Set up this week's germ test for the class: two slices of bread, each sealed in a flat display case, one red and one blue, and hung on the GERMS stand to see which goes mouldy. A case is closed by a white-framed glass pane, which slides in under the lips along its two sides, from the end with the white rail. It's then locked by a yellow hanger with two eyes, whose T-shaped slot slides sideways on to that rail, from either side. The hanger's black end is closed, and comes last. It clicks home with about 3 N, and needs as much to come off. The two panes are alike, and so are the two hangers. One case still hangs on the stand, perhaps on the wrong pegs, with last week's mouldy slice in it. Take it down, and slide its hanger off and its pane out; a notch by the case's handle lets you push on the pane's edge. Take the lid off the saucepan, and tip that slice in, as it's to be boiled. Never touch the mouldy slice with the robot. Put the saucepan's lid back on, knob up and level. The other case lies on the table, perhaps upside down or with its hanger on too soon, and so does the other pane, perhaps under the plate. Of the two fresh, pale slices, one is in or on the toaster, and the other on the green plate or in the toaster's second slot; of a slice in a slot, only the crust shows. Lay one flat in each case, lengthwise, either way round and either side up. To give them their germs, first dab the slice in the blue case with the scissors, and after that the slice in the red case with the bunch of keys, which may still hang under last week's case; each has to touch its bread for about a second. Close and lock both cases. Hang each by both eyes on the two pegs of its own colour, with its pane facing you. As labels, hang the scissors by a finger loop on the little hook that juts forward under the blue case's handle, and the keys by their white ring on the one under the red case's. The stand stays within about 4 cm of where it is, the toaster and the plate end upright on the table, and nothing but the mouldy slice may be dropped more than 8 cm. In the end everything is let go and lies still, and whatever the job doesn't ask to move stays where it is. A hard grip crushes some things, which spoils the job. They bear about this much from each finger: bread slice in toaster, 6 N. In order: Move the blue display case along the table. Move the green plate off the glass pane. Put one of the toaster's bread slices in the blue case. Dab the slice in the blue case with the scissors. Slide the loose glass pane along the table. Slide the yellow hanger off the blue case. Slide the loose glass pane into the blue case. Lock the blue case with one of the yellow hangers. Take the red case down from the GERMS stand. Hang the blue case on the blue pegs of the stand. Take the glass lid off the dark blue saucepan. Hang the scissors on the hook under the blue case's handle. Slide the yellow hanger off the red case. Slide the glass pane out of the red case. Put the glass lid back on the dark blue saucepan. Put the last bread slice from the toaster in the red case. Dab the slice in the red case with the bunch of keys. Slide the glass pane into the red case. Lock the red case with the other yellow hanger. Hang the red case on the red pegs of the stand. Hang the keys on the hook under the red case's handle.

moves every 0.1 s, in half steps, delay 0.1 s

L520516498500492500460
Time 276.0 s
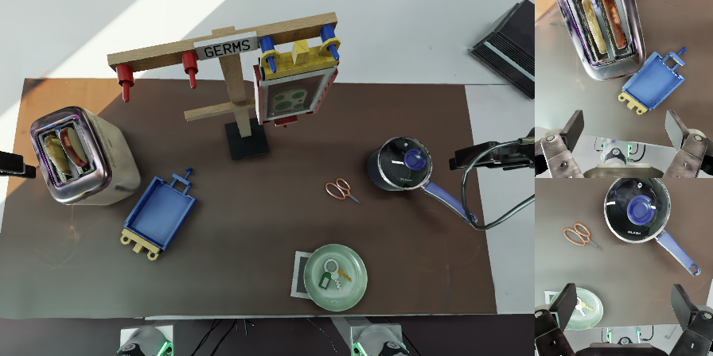C582 R601602270505600501600495498089e603555152 L391602265498600498598502517089e400555149

L542534499500482500460
L563552497502474500460
L577564494502470500460
L580564489502468500474
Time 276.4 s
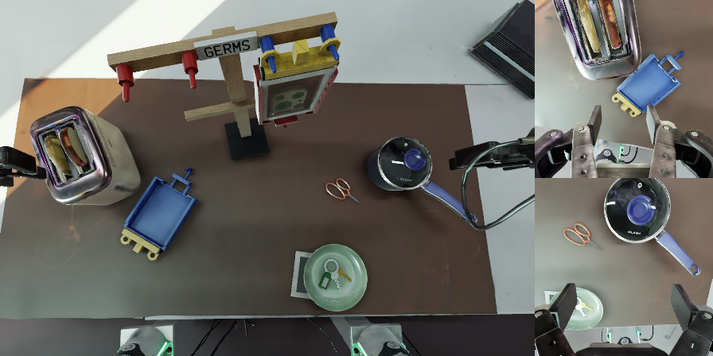C582 R601602270505600501600495498089e603555152 L396606266498600498597502525051e401555149

L578562484502468500479
L574560482504466500495
L573558480504466500500
L568560481504466498500
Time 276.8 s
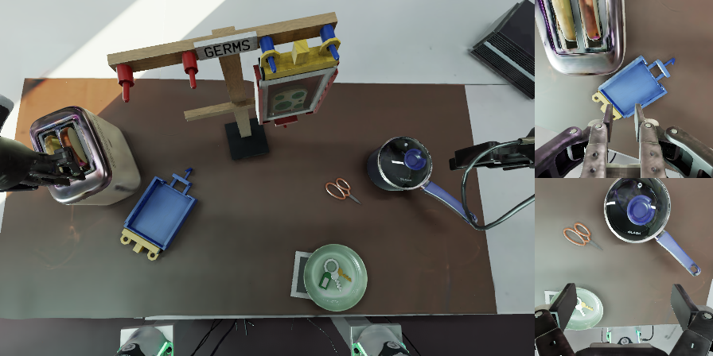C582 R601602270505600501600495498089e603555152 L408616267498600498591503541027e402555149

L566564483504466498500
L562564485504466498500
L557570490504466498500
L553574498502466498500
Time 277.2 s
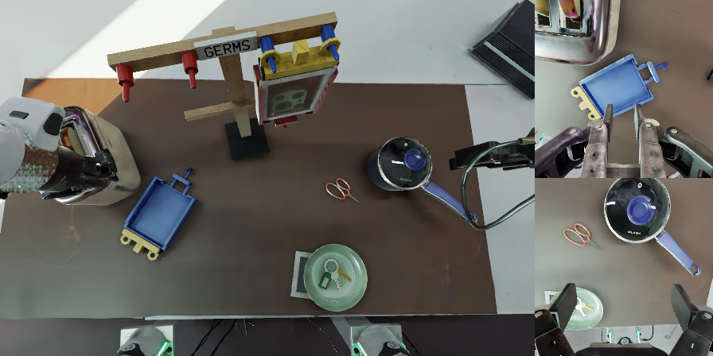C582 R601602270505600501600495498089e603555152 L418626267498600499583503556027e404555149

L550578505502466498500
L543584515502466500500
L538588522502468500500
L533588526502470500500
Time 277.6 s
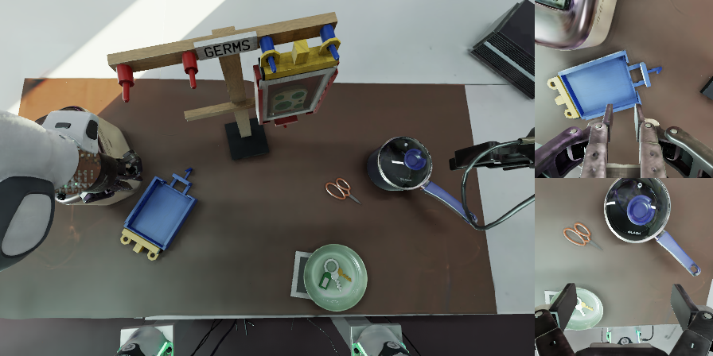C582 R601602270505600501600495498089e603555152 L426638269498600500572501569027e405556151

L527588529502470502500
L523588531502470502500
L521586532502470504500
L517588528502474504500
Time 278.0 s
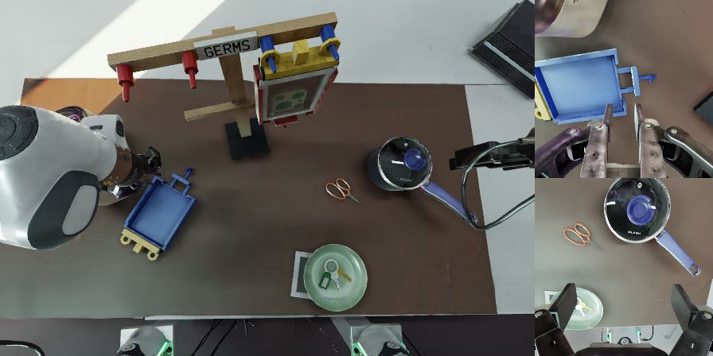C582 R601602270505600501600495498089e603555152 L430651273500600500561500579027e405558158

L514582522502480504500
L510572515502486504500
L507560509502490504500
L504538504502492504500
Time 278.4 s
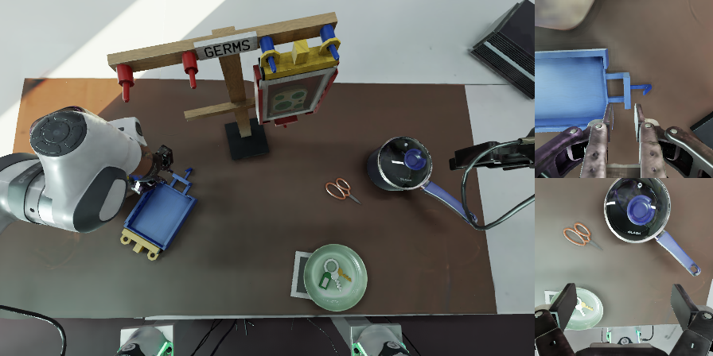C582 R601602270505600501600495498089e603555152 L433664277500600499553501585027e406560166

L500530500502496504500
L498524498
L496524498
L496524498
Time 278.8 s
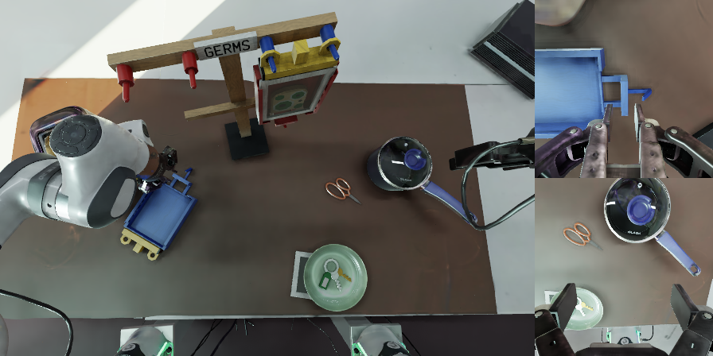C582 R601602270505600501600495498089e603555152 L433669278500600499551501586027e406562169

L496524498
L496524498
L496522498
L496520498
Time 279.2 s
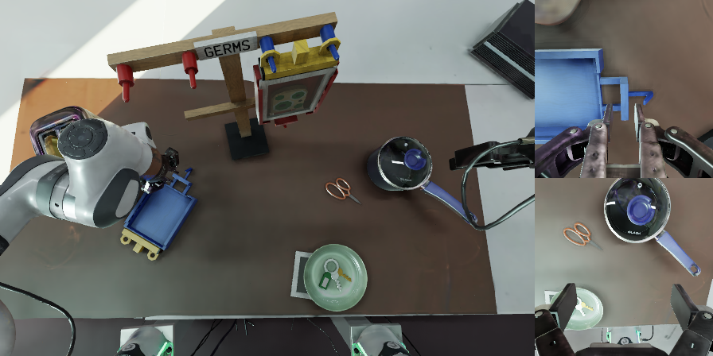C582 R601602270505600501600495498089e603555152 L433672278500600499551501586027e406562170

L496514498
L496508498
L496504498
L496502498
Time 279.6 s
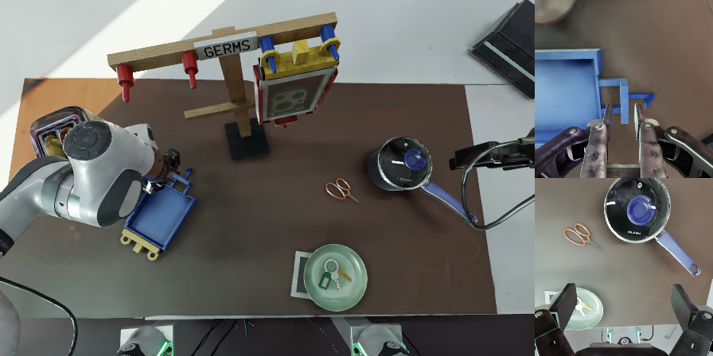C582 R601602270505600501600495498089e603555152 L433674278499600499551501586027e406563170

L498502496
L498500496
L496498498
L494496497
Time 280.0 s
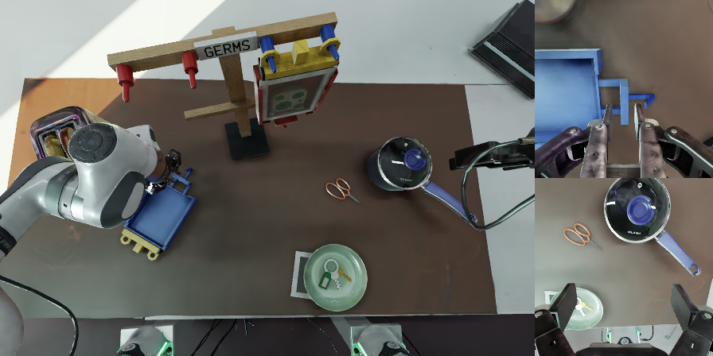C582 R601602270505600501600495498089e603555152 L433675277498600500551501586027e406563170

L496496498
L498496498
L498496498
L500496498
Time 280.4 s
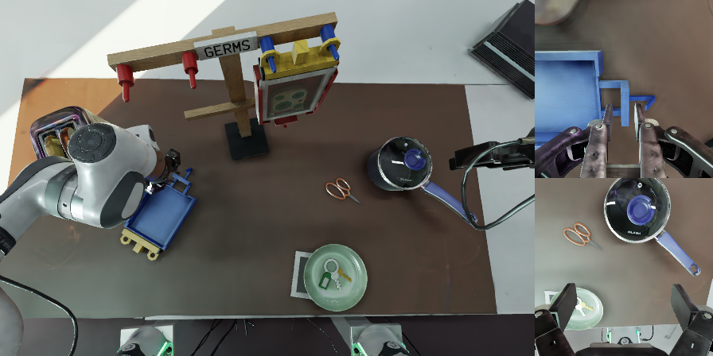C582 R601602270505600501600495498089e603555152 L433675278498600500551501586027e406563170

L500496498
L500510500
L498524502
L498534502
L500540504
L501540506
L503540510
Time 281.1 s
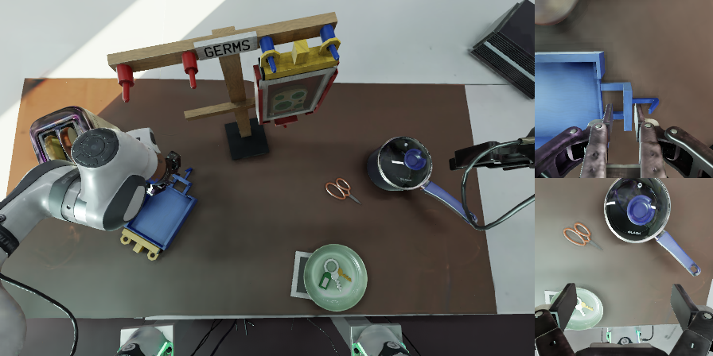C582 R601602270505600501600495498089e603555152 L432678277497600501551501586027e406563171

L505540511
L505540513
L505532511
L505530511
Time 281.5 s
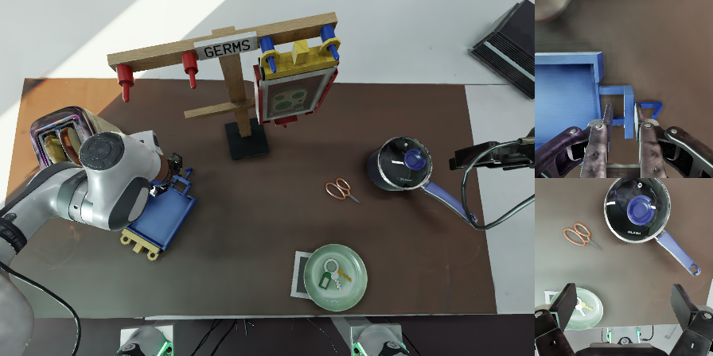C582 R601602270505600501600495498089e603555152 L432681277497600501551501586027e406563172

L503530510
L503528510
L503530510
L505532511
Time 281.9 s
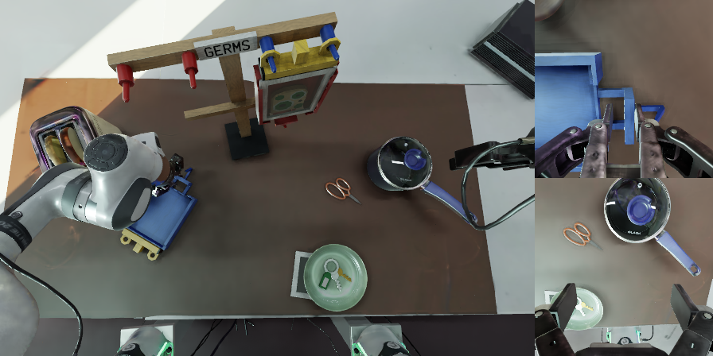C582 R601602270505600501600495498089e603555152 L432684277497600501551501586027e406564173

L505530511
L505526511
L503520512
L503516512
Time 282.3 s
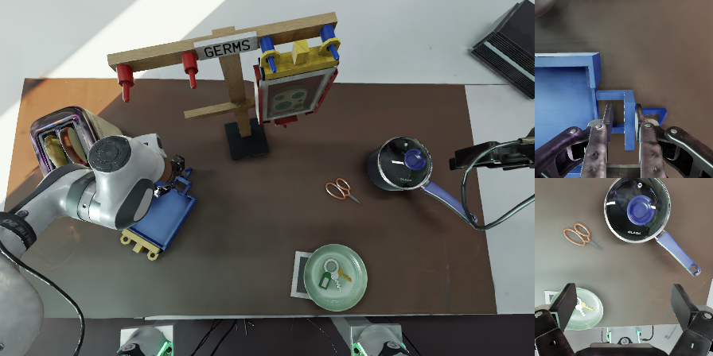C582 R601602270505600501600495498089e603555152 L432686276497600500551501586027e406564174

L503514512
L505514511
L505514511
L505514511
L503510510
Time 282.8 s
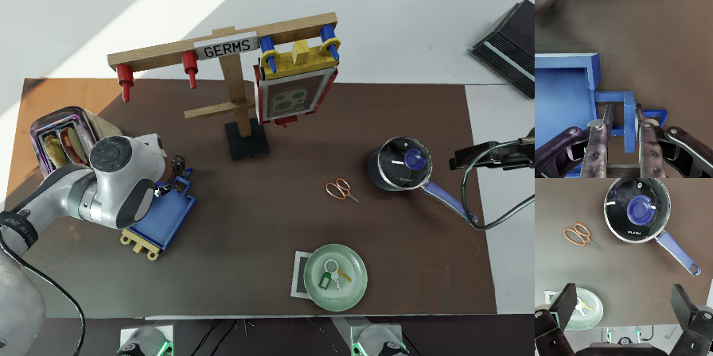C582 R601602270505600501600495498089e603555152 L432687277498600500551501586027e406565175

L503504510
L503498510
L501496506
L500496502
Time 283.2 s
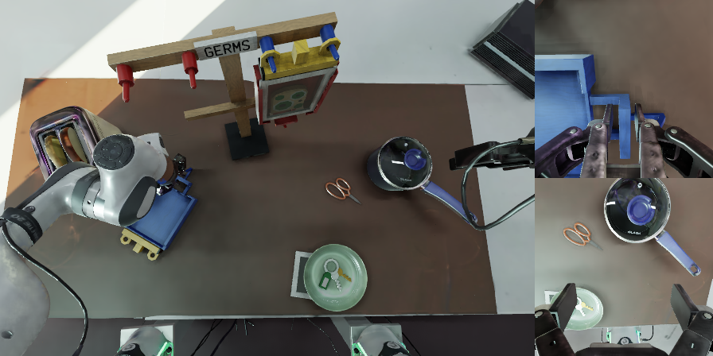C582 R601602270505600501600495498089e603555152 L433688278498600500551501586027e406566176

hold
L498498496
L499500494
L499500494
L498498496
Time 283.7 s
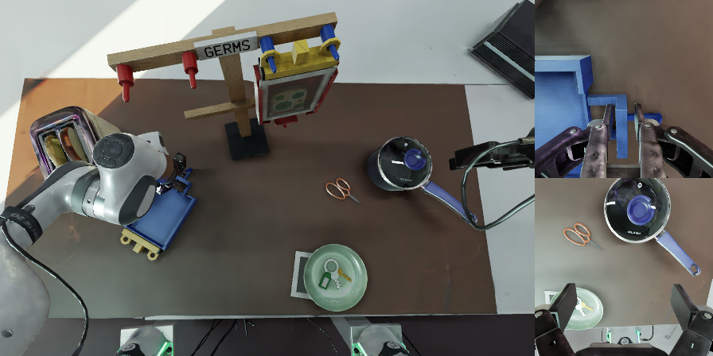C582 R601602270505600501600495498089e603555152 L433688278498600500551501586027e406566176

L500498496
hold
hold
L500498498500498500473
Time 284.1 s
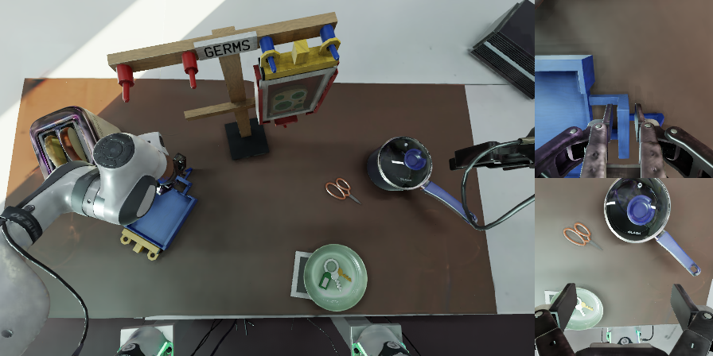C582 R601602270505600501600495498089e603555152 L433688278498600500551501586027e406566176

L500498498500498500473
L500498500500500500474
L500498500500500500488
L500498500500500500488
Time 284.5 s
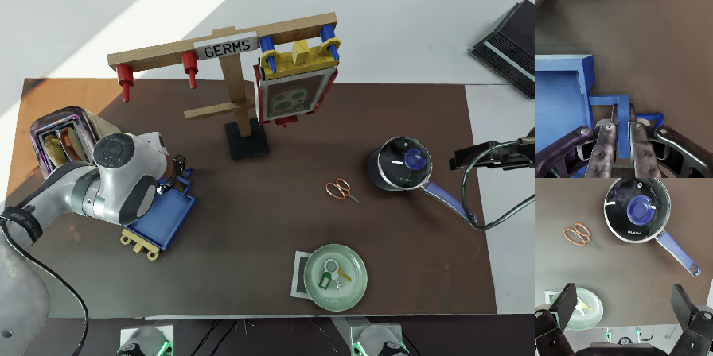C582 R601602270505600501600495498089e603555152 L433688278498600500550501586012e406566176

L500498500500500500488
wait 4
L500476500
L500454498
L526442487500506500490
L551438473500510498490
L558450468500512498490
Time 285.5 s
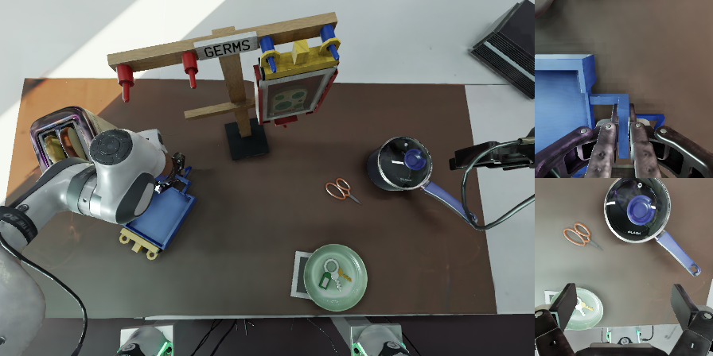C582 R601602270505600501600495498089e603555152 L435683278497600500552502586012e407565175

L569466461500514498490
L575482458500516498490
L582492453498516496490
L557496458498512498490
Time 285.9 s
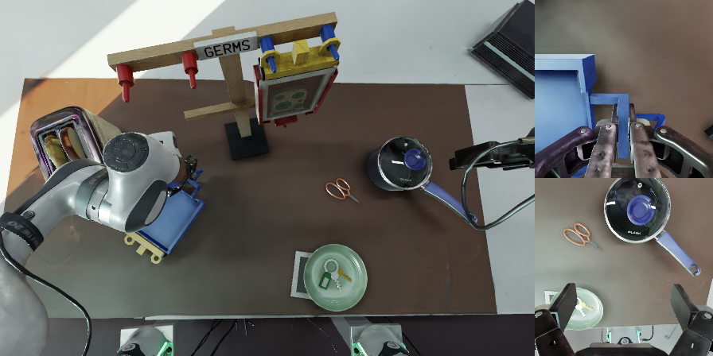C582 R601602270505600501600495498089e603555152 L445678275497600500558501582012e409563172

L557496456498512498490
L559494456500514498490
L572492451500516498490
L553492457500512498490
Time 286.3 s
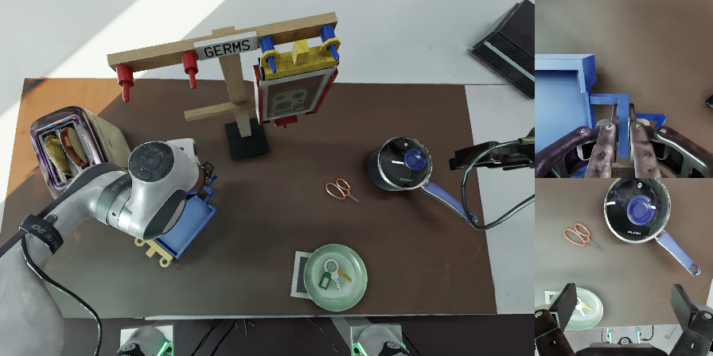C582 R601602270505600501600495498089e603555152 L456678270498600500563501577012e411563171

L557492458500514498490
L559494460500514500490
L571494457500516500490
L554494466500514500490
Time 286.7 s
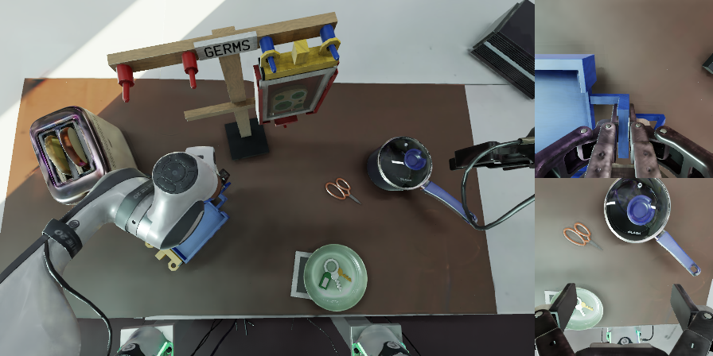C582 R601602270505600501600495498089e603555152 L467678266499600500569501572012e413563170

L559494472500514500490
L563496479500516500490
L577496480500518500490
L562500487500514500490
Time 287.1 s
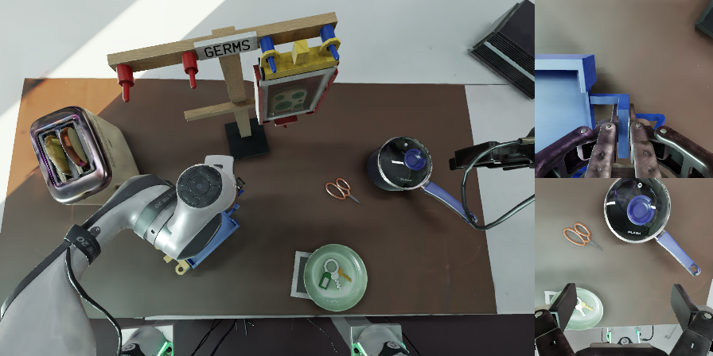C582 R601602270505600501600495498089e603555152 L478677260499600500575501566012e416564169

L569506491498514498490
L577510496498516498490
L589512498498518498490
L570510500498514500490
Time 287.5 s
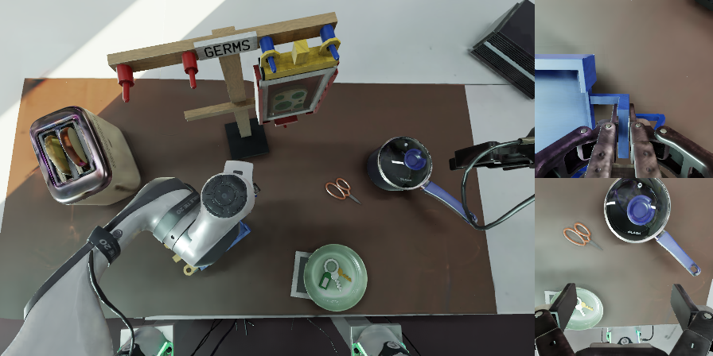C582 R601602270505600501600495498089e603555152 L489677257499600501580500560012e419565171

L576512500498516500490
L580510501498516500490
L593510500498518498490
L574510502498514498490
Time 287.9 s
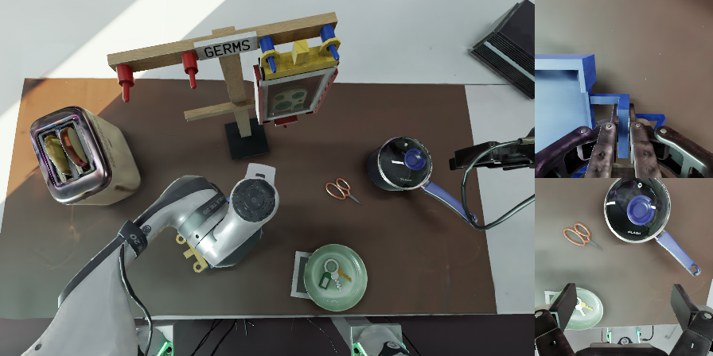C582 R601602270505600501600495498089e603555152 L500677256499600501585501553012e423568174

L576512502498516498490
L574512502498516498490
L574510502498516498490
L570508502496514498490
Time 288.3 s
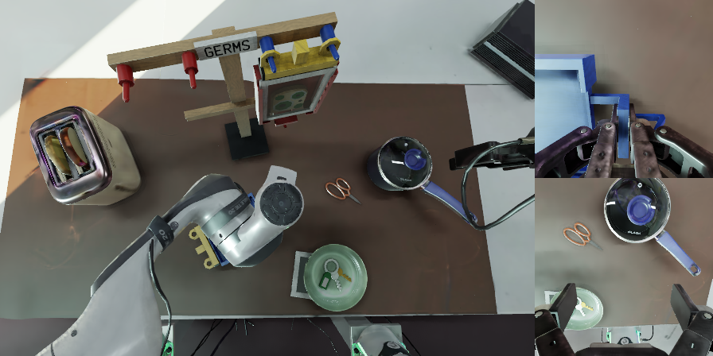C582 R601602270505600501600495498089e603555152 L510678255499600501588500547012e427572177

L552508504496512498490
L544508507496510498490
L538506506498510498490
L534506506498510500490
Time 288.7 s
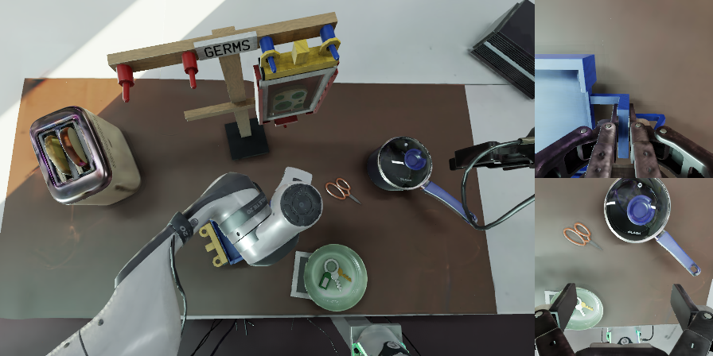C582 R601602270505600501600495498089e603555152 L516679254499600500590500544012e430575179

L532506503498510500490
L530506503498510498490
L530506503498510498490
L528506505498510498490
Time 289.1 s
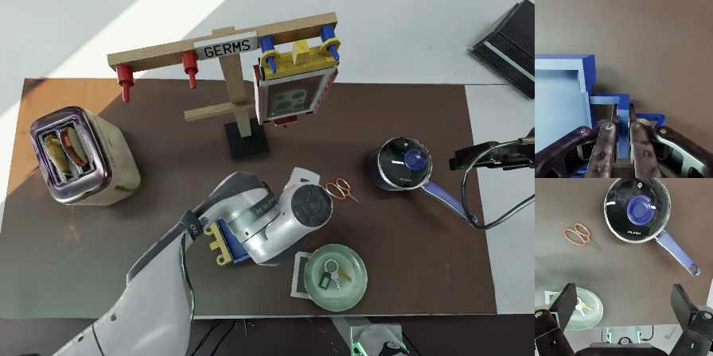C582 R601602270505600501600495498089e603555152 L521679254499600501591501542012e432577181

L526506503498510498490
L520504504498510498490
L514504504496508498490
L510504505496506498490
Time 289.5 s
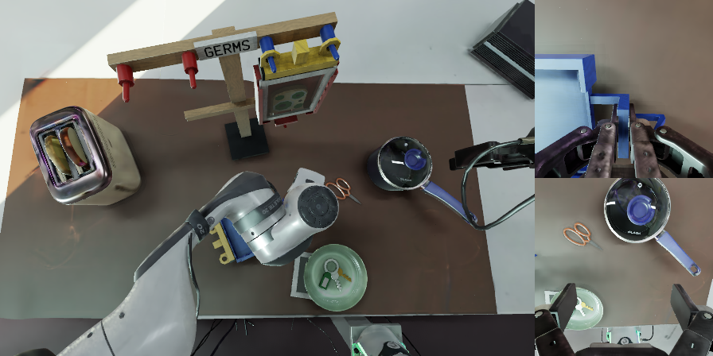C582 R601602270505600501600495498089e603555152 L523679254499600501591501540012e434578181

L508504505496506498490
L508504505498506498490
L508506503498506498490
L508504503498506498490
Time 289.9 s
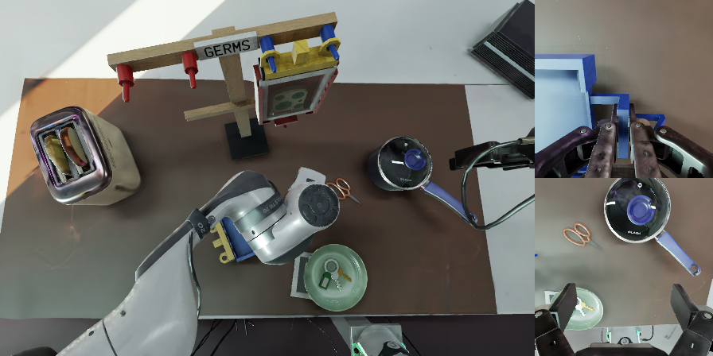C582 R601602270505600501600495498089e603555152 L523679254499600501592501540012e434578182

L506504503
hold
hold
hold
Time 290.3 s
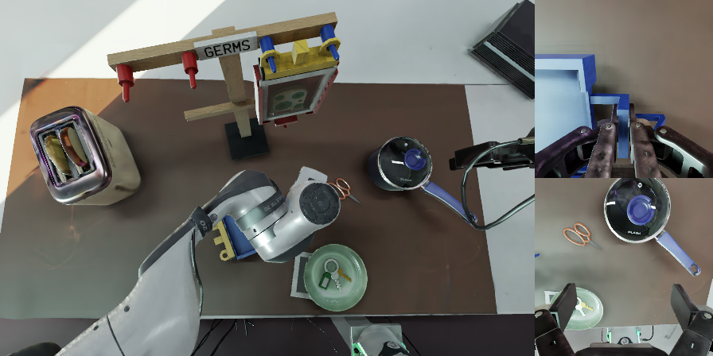C582 R601602270505600501600495498089e603555152 L524680255500600500593500537012e434579182

hold
hold
hold
hold
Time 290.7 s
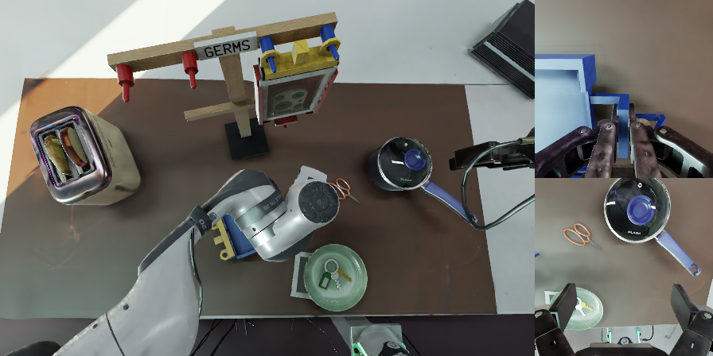C582 R601602270505600501600495498089e603555152 L524680255500600500593500537012e434579183

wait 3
L496512498498498504490
L496524498497498506490
L496530500497498508490
L500530502499498508490
L503528506501498506490
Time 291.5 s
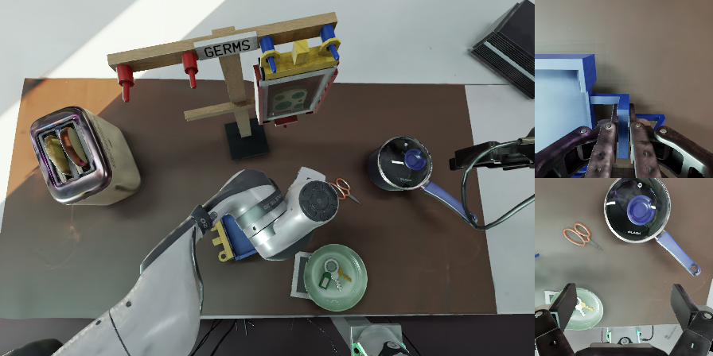C582 R601602270505600501600495498089e603555152 L523682254498600498593503537012e434580183

L505524509501498506490
L505522509503498506490
L503522508504498504490
L503522508504498504490
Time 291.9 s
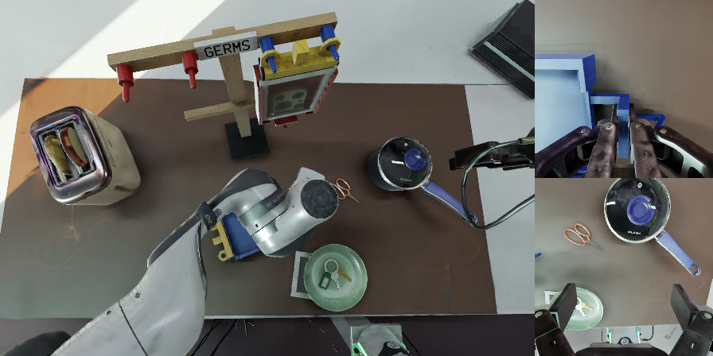C582 R601602270505600501600495498089e603555152 L523686253496600496593505537012e435582185

L503518508504496502490
L505512511506496503490
L505508511506496503490
L505506511506496503490
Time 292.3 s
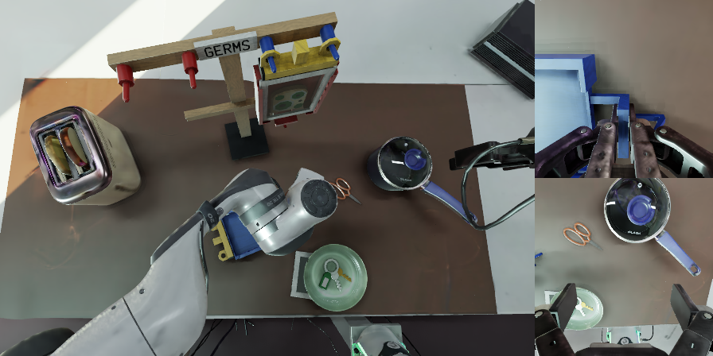C582 R601602270505600501600495498089e603555152 L523687253496600496593505537012e436583185

L505506511506496503490
L505506511506496503490
L507506509506496503490
L507504507
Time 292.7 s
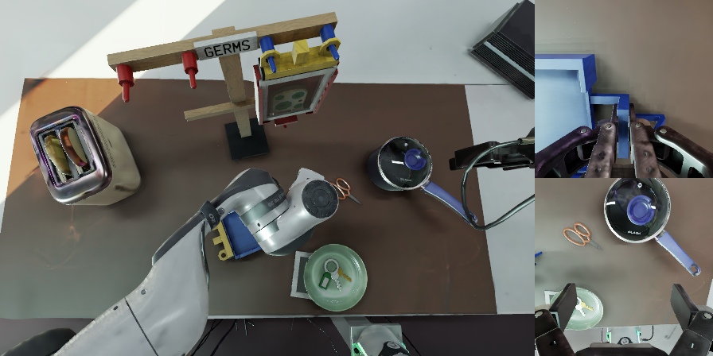C582 R601602270505600501600495498089e603555152 L523688254495600497593506537012e436583185

L506504505
L502502504
hold
hold
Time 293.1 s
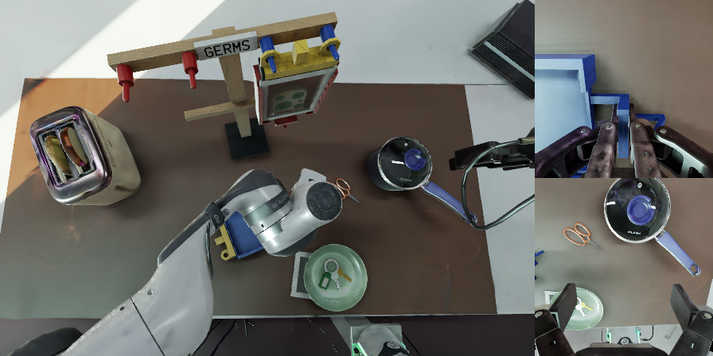C582 R601602270505600501600495498089e603555152 L524688254494600499592506538012e437584185

hold
hold
hold
L498498498498502498514
L498498498498502498512
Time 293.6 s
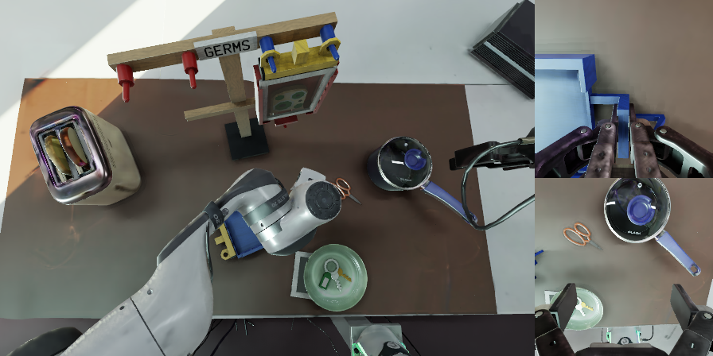C582 R601602270505600501600495498089e603555152 L523688255494600499592506539012e437584185

L498498498498502498512
hold
L498500496
L499500494
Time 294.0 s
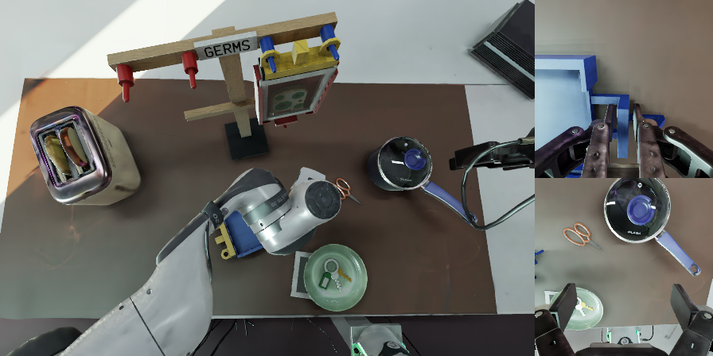C582 R601602270505600501600495498089e603555152 L523688255495600499592505539024e437584185

L499500494
L499500494
L499502494
L499502494
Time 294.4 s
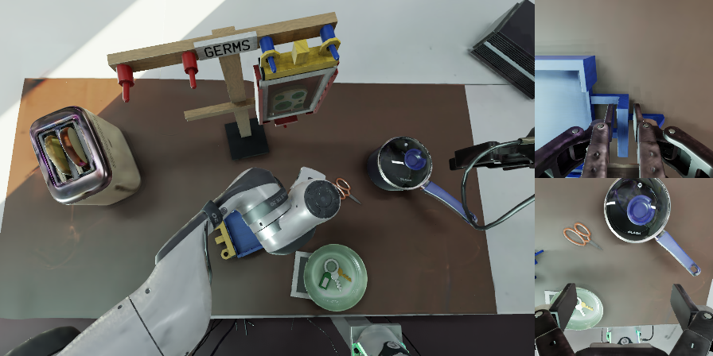C582 R601602270505600501600495498089e603555152 L523688255495600499592505538024e437584185

L499502494
L500478496
L500450498
L502426498
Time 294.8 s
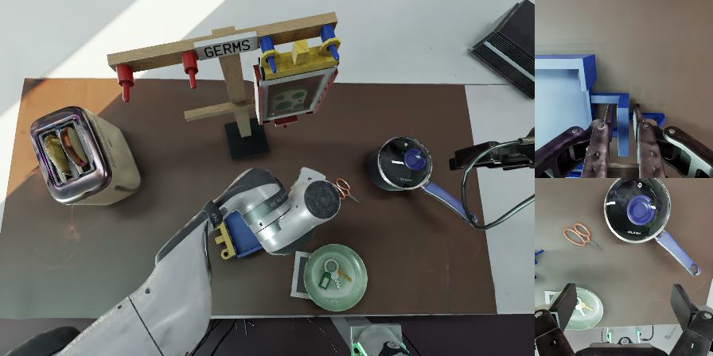C582 R601602270505600501600495498089e603555152 L524687255495600499593505537024e437583185

L500410498
L500428498
L500456498
L500482498
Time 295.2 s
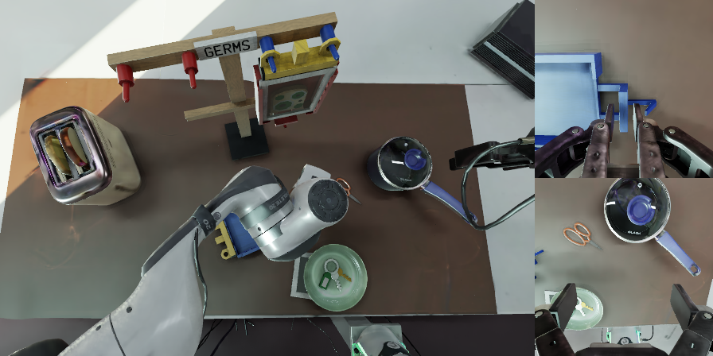C582 R601602270505600501600495498089e603555152 L524677255496600500593504537024e435580183

L500496496
L502500498
L509498489494500499500e506504501
L530496465493506491500e503496492
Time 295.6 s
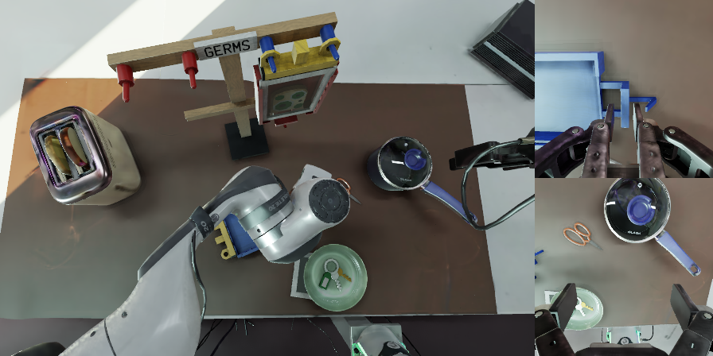C582 R601602270505600501600495498089e603555152 L524676254496600499593504537024e435579182

L560490430492514481500e498482478
L587484389491520469500e492464461
L597478350490524461500e482444440
L590472321493526455500e473428419
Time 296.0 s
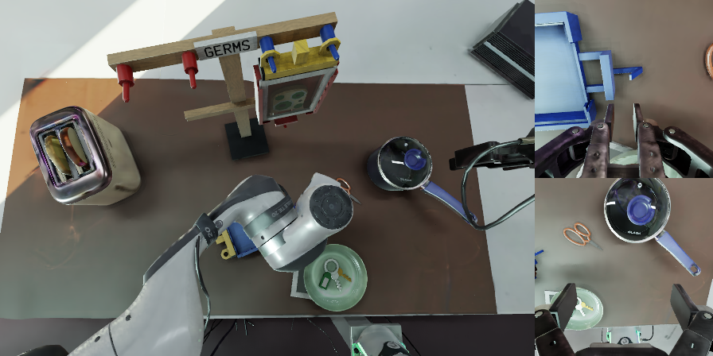C582 R601602270505600501600495498089e603555152 L534675244508599492595495531024e435578180

L569468308499524454500e463416399
L539472311505518456500e454412386
L503480327510512461500e447414376
L466494351518504466500e442420371
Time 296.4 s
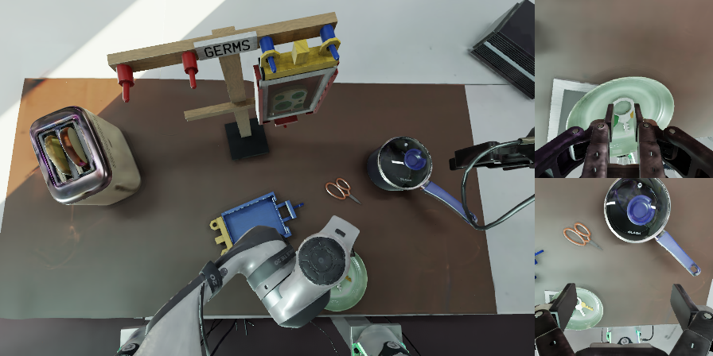C582 R601602270505600501600495498089e603555152 L551671215533593484594470519024e432569170

L434506384525496473500e440430371
L407516415530492481500e441440375
L387522445533488490500e445452381
L385520469533488496500e449462394
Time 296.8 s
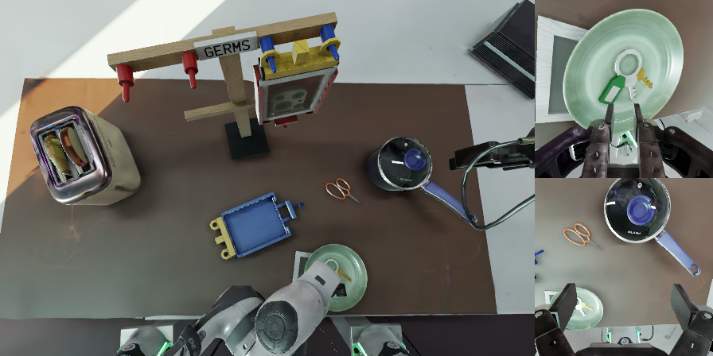C582 R601602270505600501600495498089e603555152 L546673197548587491587454516024e426561155

L397512485530488497500e455472411
L422500494522490498500e465480434
L452490499514494500500e473488455
L476486501508498499500
